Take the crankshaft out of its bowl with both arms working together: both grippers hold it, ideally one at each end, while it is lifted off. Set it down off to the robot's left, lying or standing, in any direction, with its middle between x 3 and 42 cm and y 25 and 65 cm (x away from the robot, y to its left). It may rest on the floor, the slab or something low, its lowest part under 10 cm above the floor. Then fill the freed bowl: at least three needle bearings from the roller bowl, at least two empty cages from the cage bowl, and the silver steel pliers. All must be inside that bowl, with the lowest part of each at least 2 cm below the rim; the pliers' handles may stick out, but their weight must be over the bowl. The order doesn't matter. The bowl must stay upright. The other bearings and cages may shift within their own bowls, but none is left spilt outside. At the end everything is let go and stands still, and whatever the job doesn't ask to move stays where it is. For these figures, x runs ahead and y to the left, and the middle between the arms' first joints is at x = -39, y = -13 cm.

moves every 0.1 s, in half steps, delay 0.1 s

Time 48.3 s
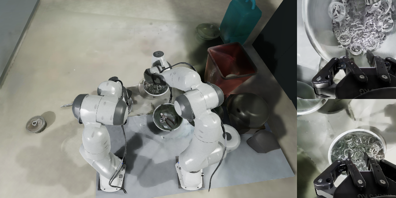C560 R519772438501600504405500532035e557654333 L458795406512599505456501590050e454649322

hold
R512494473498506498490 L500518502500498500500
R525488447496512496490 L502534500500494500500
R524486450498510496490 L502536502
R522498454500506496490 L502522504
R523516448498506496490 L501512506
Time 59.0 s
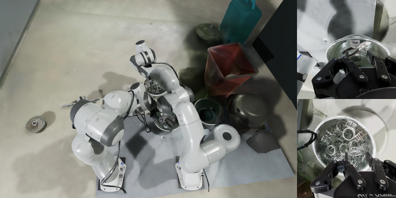C560 R508780461522597485443525578049e541701362 L521780374544589485509512599050e453643306

hold
R502516496 L470498497503502508500
R505530491 L439498495505502516500
R505532491 L437494496505502514500
R505518493 L441500495503502510500
R504510496 L438508500503502510500
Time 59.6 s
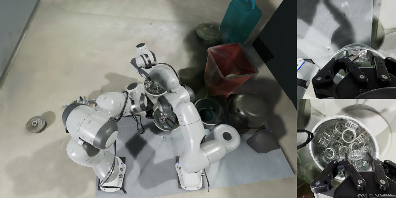C560 R508785460522597485443525578049e541699361 L510779373536592487510510599050e448641303

R504514496 L432508500505502510500
R504508498 L434502500505500508500
L434506500503500508500
R502496498500498500460 L430508504503502508500
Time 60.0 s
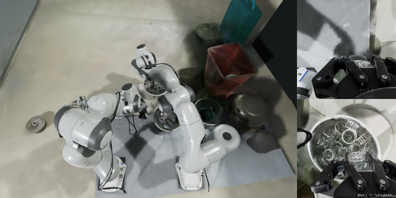C560 R509787459521597486443524578049e541698361 L496781373530595489510508599050e442641300

R500498498500498500460 L428506507505502508500
R500500498500500500460 L432504506505502508500
R500500500500500500464 L432504508503502508500
R500498500500500500465 L433504512503502510500
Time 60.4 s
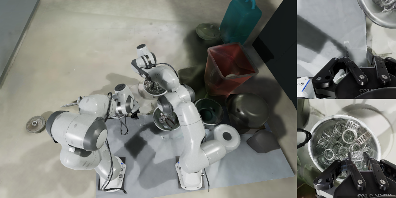C560 R509787459521597486443524578036e541698361 L482782374525596491511506599050e438640298

R500498498500500500465 L433504514503502510500
R498478500500500500465 L435504518505502510500
R494456505 L436504526505502512500
R492446505 L438504530505502512500
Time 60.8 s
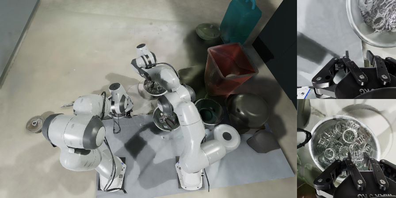C560 R509784459521597486442524578036e541697361 L468783377518598493512505599050e436640297

R490444505 L446508543505502514500
R491446507 L453512555506504518500
R491444507 L461514556506504520500
R494470503 L480524544505502516500
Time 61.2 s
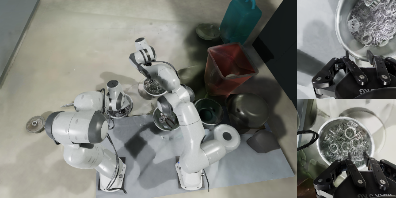C560 R507772460522597486443524578036e541699361 L457784386507600497514502599050e438641302

R496496500e496526504 L495532533505502512500
R498508500e498516504 L502534526505502510500
Re498516502 L502526524503502510500
Re498514502 L500518518503502508500
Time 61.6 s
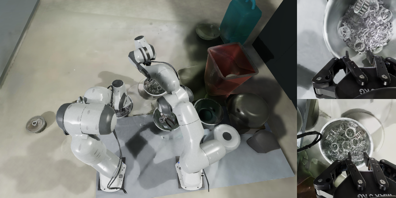C560 R507770460522597486442525578036e540702361 L455790392499600500516500599050e444643310

Re496514502 L499516514503500506500
Re496514502 L501514512
Re496514502 L501508508
Re498514502 L501510506500500502500
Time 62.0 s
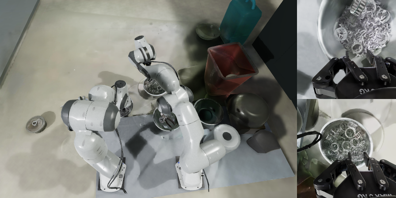C560 R506770461522597486443524578036e540702361 L455793394495600501516499599050e447644314

Re498514502 L500514504500502504500
Re498514502 L501518506
Re498514502 L501514506
Re498514502 L500508504
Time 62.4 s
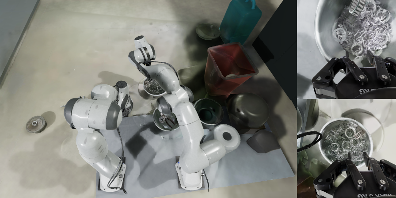C560 R507770461522597486443524578036e540702361 L455795394493600501517500599050e449645316

Re498514502 L502504502
Re498514502
Re498514502
Re498514502
Re498514502
Re498514502
Re498514502
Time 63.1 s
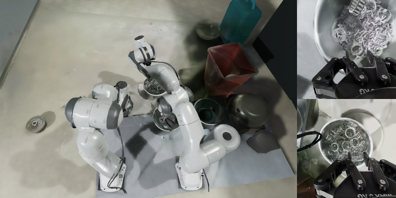C560 R506770461521597486442524578036e540702361 L455796395493600502517500599050e449645317

Re498514502
Re498514502
Re498514502
R504490496498490502490e505470493 L498514502502498502500
R507480489498480504490e511438485 L496528504502494502500
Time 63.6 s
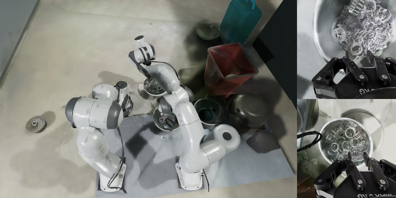C560 R506769461521597486441524577035e540700361 L455796395493600502516499599050e450646317

R514480475498478504490 L498532504
R517490462498480504490 L500524504
R523506448498480504490 L500514502
R528508437498476504490 L498512500
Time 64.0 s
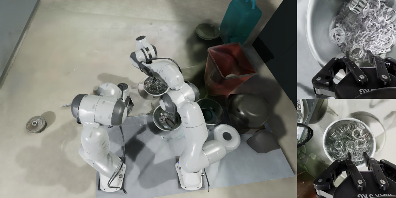C560 R509766455520597488429523567035e544684355 L455802395492600502514499599050e453648322

R527504441498480504490 L500510500
R525502443498484504490 L500504500500502498460
R527506441498482504490 L500500500500500498460
R530506433498482504490 L498498500500500500460
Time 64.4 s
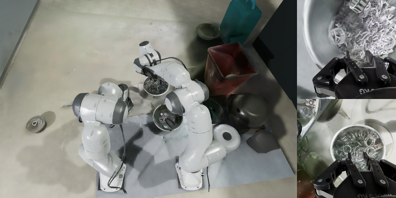C560 R514767444519598489419522555035e549668346 L455803395493600502514499599042e453649323

R530502431498482504490 L502496500500500500464
R530504433499482506490 L502496500500500500465
R530506435501484506490 L500496500500500500465
R530504433500484504490 L500484498
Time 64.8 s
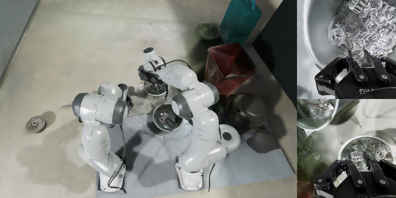C560 R520768430518598490412520543035e555657336 L455803396493600502514499599036e453649323

R528502431498482504490 L500474498
R526504435498482504490 L502466498
R530508435499484506490 L502456496
R528510433499482506490 L502444498
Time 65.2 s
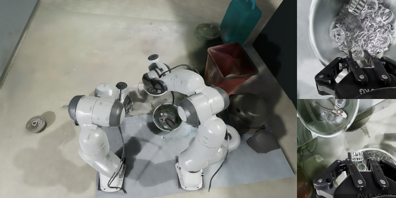C560 R525768417516598492406518530035e559649325 L455798396493600502515499599036e450646318

R528508433499482506490 L502436496
R526514435499480506490 L500454496
R528520435499478506490 L500476496
R528524437499480506490 L500488498
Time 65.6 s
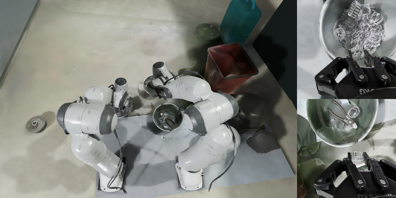C560 R531771404514599493402515515035e563644314 L455787395493600502514499599036e444643310

R525532443499478506490 L500490500
R523540448497474506490 L500494500
R520546456497476506490
R519550466499482506490
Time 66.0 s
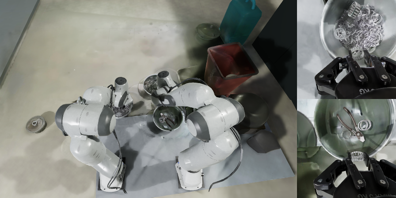C560 R536778392511599493401511496035e565642309 L455786395493600502514499599036e444642309

R516556474501486506490
R514560477500488504490
R511552487500494502490
R507542493
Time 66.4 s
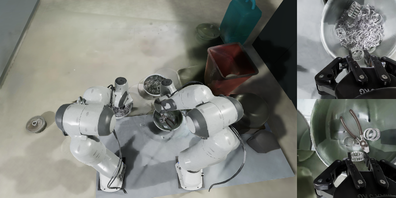C560 R539790387509599493401508486035e564643312 L455786395493600502515499599036e444642309

R506532497
R506528497
R506516497
R504512498
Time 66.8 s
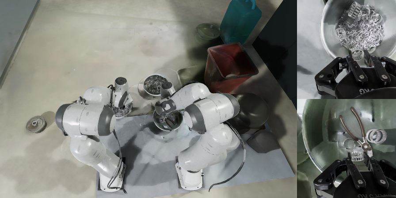C560 R539796386509599493401508486035e563645317 L455786395493600502514499599036e444642309

R504506498500500500514
R504502498500500500514
R504500500500500500514
R504498500500500500508
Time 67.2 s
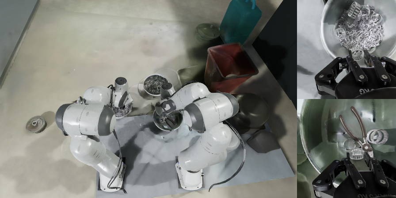C560 R539797386509599494401508485045e563645317 L455786395493600502514499599036e444642309

R500470500
R498446500
R496440498
R496456498
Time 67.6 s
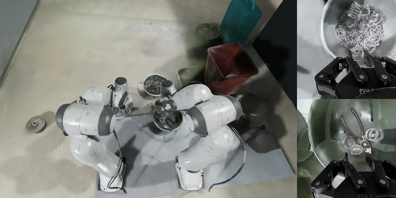C560 R539790387509599494401508485049e564644313 L455786395493600502514499599036e444642309

R496472500
R498474500
R498476496
R498482496
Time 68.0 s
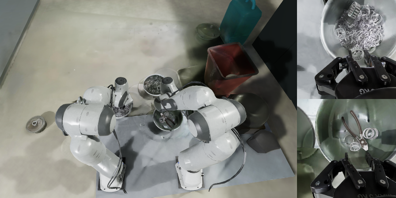C560 R539783388509599494401508485049e565642307 L455786395493600502514499599036e444642309

R498484498
R498484498
R498484498
R498486496
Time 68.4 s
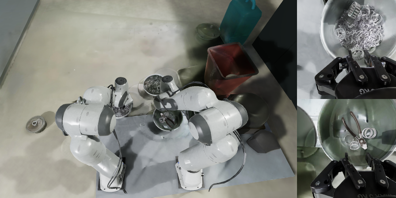C560 R538780388509599494401508485049e566641305 L455786395493600502514499599036e444642309

R500490496
R500496496
hold
hold
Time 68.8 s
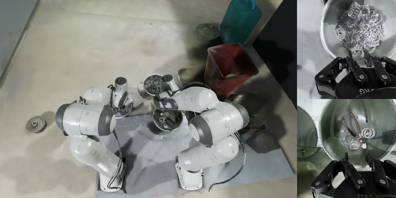C560 R538778388509599494401508485049e566641303 L455786395493600502514499599036e444642308

hold
R528474503498502500539 L531480491502512498490
R557448513498502500539 L561458484503526494490
R572444518500500500536 L576460477503522494490
R561462512500498500527 L564478478502514496490
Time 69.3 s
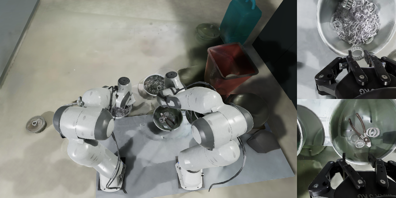C560 R546771390509599493401508486065e568640299 L464781394496600505526496597036e443641305

R553478509500500500518 L561494484500512498490
R559474513500500500508 L567492486502512496490
R561470512 L565492486502510496490
R557474513 L565492486502510496490
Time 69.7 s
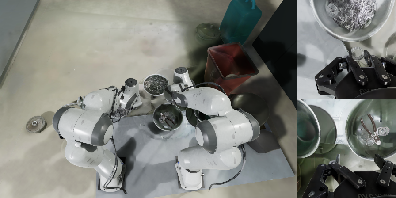C560 R558765392508599494401508486088e571640295 L478779391498600507535494594036e443641302

R559474513 L567492486500510496490
R561472512 L567492488500510496490
R561474512 L565496488500510498490
R555476513 L567496490502510498490
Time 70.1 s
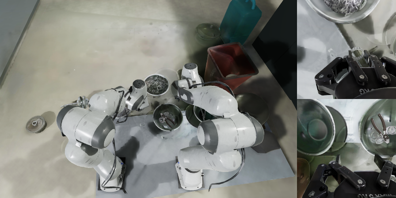C560 R571760395508599494401508486087e573640293 L492777388501600508542493590036e446641302

R551480511 L567496490502512496490
R551480511 L565496490500510496490
R531488505 L566500492500512496490
R508496501 L568500494502514498490
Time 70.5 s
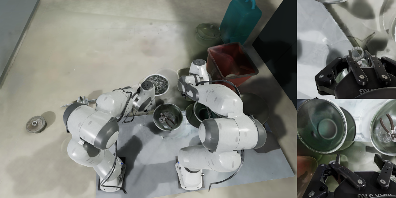C560 R581756398508599494401507486087e574640293 L506776386504600509550490586036e450642303

R496502498 L568502492502512496490
L566506494502512496490
L566512496502516496490
L568514496502516496490
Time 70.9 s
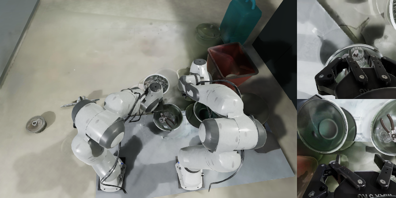C560 R581755398509599493401508486087e574640293 L520777385507599510558488580036e456643306

L562526500501520494490
L555538505501524494490
L549544506501520494490
L539544505501512494490
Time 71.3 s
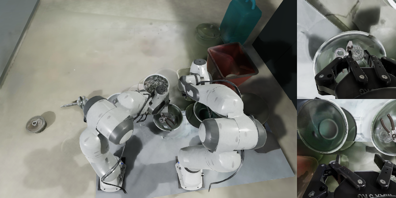C560 R581755398509599493401508486087e574640293 L532784385512599510570484570036e464647311

L524542504502508496490
L511538505
L511530505
L508520503
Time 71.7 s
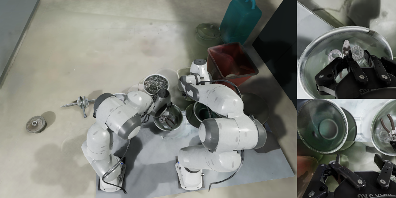C560 R581755398509599493401508486087e574640293 L537793385514598511573482566036e470651317

L504518502
L502510502498500498514
L502500500498500498514
L500496500500500500514
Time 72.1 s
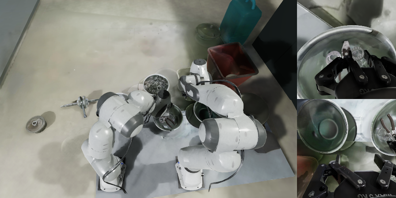C560 R581755398509599493401508486087e574640293 L538796386515598510573482566039e472653319

L500496498500500500507
L498486496
L496478496
L491454493
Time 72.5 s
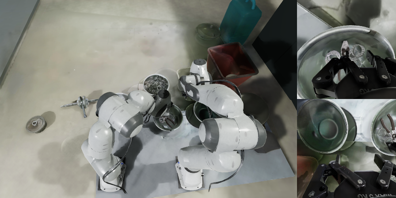C560 R581755398509599493401508486087e574640293 L538794386515598511573482566050e471652318

L489438493
L486426495498500500538
L486428497498500502538
L486434499500500502535
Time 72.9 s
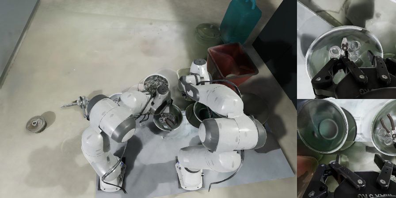C560 R581755398509599493401508486087e574640293 L536781385515598510573482566057e464647312

L484434503500500500526
L481434508500500500516
L479436512500500500507
L477440516
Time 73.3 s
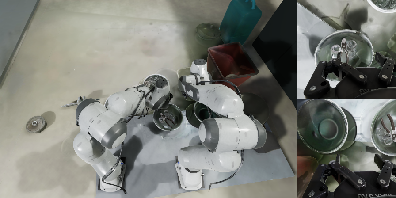C560 R581755398509599493401508486087e574640293 L533767387515598511572482567088e457643306

L476450520
L474460520
L483468514
L490480505
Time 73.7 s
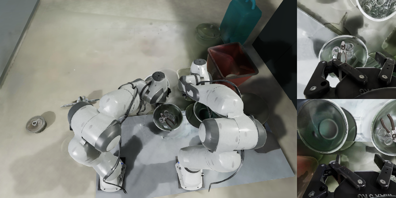C560 R581755398509599493401508486087e574640293 L529758391515598511572482567088e452642302

L489484507
L487486509
L487484511
L490486505
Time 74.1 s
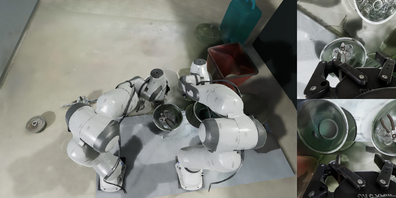C560 R581755398509599493401508486087e574640293 L526754393515598511572482567088e450641301

L492490505
L490490505
L491488507
L492488505
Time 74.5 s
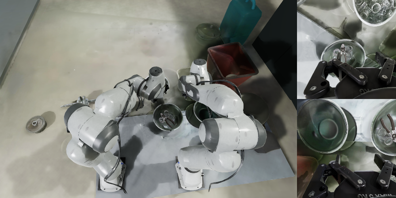C560 R581755398509599493401508486087e574640293 L525752395515598511572482567088e450641301

L494492503
L498498498
hold
hold
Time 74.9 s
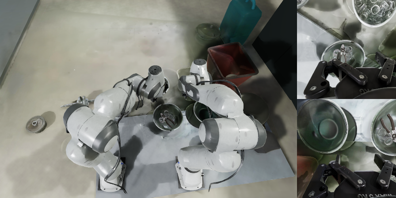C560 R581755398509599493401508486087e574640293 L524751396515598511572482567088e449641301

hold
hold
hold
hold
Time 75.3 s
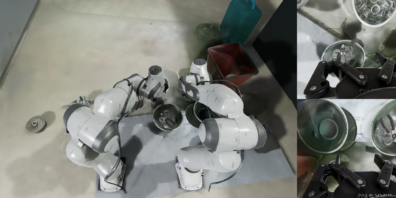C560 R581755398509599493401508486087e574640293 L524751395515598511573482566088e449641301

hold
hold
hold
hold
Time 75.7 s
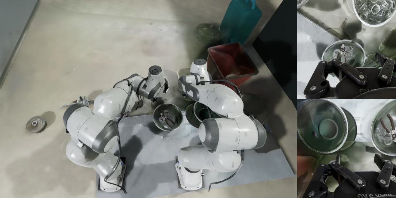C560 R581755398509599493401508486087e574640293 L524751395515598511573482566088e449641301

hold
hold
hold
hold
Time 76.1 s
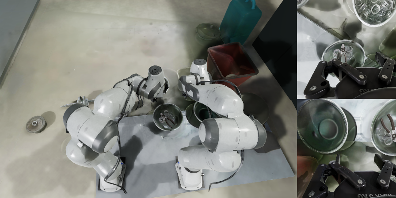C560 R581755398509599493401508486087e574640293 L524751395515598511573482566088e449641301

done
